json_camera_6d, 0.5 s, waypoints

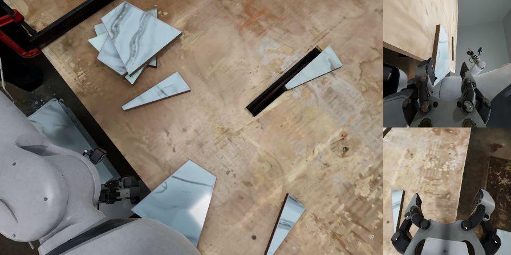R 483 366 527, 51 -46 73, 77 61 -15, 121. L -149 165 665, 97 -7 25, 24 -9 -97, 59. Camera 753, 2 -23 -97
{"right": {"position": [0.483, 0.366, 0.527], "rotation": [0.378, -0.641, -0.668, 0.774, 0.615, -0.151], "gripper": 0.121}, "left": {"position": [-0.149, 0.165, 0.665], "rotation": [-0.093, -0.993, 0.069, 0.244, -0.090, -0.966], "gripper": 0.059}}

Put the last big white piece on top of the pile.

{"right": {"position": [0.483, 0.366, 0.527], "rotation": [0.378, -0.641, -0.668, 0.774, 0.615, -0.151], "gripper": 0.121}, "left": {"position": [-0.192, 0.231, 0.698], "rotation": [-0.074, -0.971, 0.229, 0.258, -0.240, -0.936], "gripper": 0.059}}
